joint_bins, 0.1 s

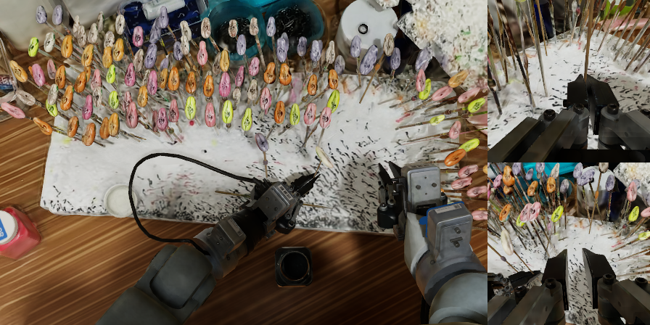R joints -92 32 -1 136 53 -14 49, 323 -195 296, 74 8 -67, 11 -99 0, 14. L joints 69 -73 10 -77 -3 -11 14, 356 -115 130, 54 -77 -34, -82 -58 1, 3. Camera 112 26 1210, 25 -2 -97, -8 -100 0

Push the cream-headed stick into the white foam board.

125 123 132 128 131 131 126 37 126 129 131 129 126 127 126 0
